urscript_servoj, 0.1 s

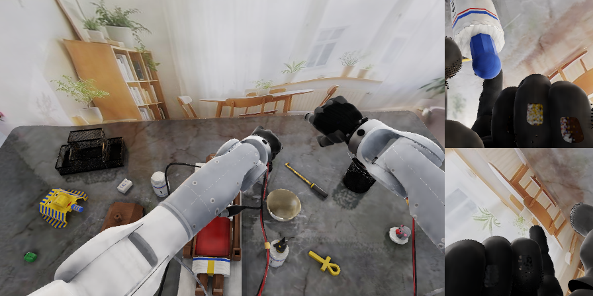R joints -72 -43 69 -96 -83 -15 6, 583 -270 231, 41 11 -90, -87 -25 -43, 37, tips -20 -127 217, -6 -166 202, -6 -114 116, 1 -118 100, 4 -112 83. L joints 45 -103 -43 -42 86 1 -18, 578 -152 95, -7 -24 -97, 97 -25 -1, 34, tips -19 146 196, -9 181 189, -14 134 98, -5 130 90, 3 129 80. Camera 98 -12 714, 66 -1 -75, -1 -100 0
servoj([-1.2524, -0.7508, 1.2099, -1.6704, -1.4562, -0.2602, 0.1020]) # right
rq_move(154) # right
set_thumb([-0.020, -0.127, 0.217]) # right
set_index([-0.006, -0.166, 0.202]) # right
set_middle([-0.006, -0.114, 0.116]) # right
set_ring([0.001, -0.118, 0.100]) # right
set_little([0.004, -0.112, 0.083]) # right
servoj([0.7892, -1.7931, -0.7537, -0.7287, 1.5033, 0.0175, -0.3142]) # left
rq_move(160) # left
set_thumb([-0.019, 0.146, 0.196]) # left
set_index([-0.009, 0.181, 0.189]) # left
set_middle([-0.014, 0.134, 0.098]) # left
set_ring([-0.005, 0.130, 0.090]) # left
set_little([0.003, 0.129, 0.080]) # left

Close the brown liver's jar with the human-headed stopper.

rq_move(149) # right
servoj([0.8065, -1.7420, -0.7618, -0.8721, 1.5013, 0.0100, -0.4045]) # left
rq_move(82) # left
set_thumb([-0.028, 0.137, 0.200]) # left
set_index([-0.017, 0.193, 0.193]) # left
set_middle([-0.013, 0.134, 0.098]) # left
